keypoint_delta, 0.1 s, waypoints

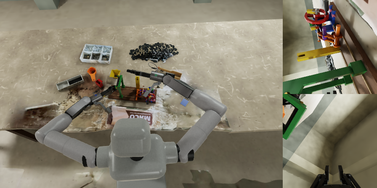R -86 838 625, -97 -7 24, -10 -78 -61, 20. L -196 1056 637, 77 15 62, -21 98 3, 6. Camera 1145, -1 88 48, 100 1 0

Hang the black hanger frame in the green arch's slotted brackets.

R500500500501503503500496498 L504508501507482499501492500
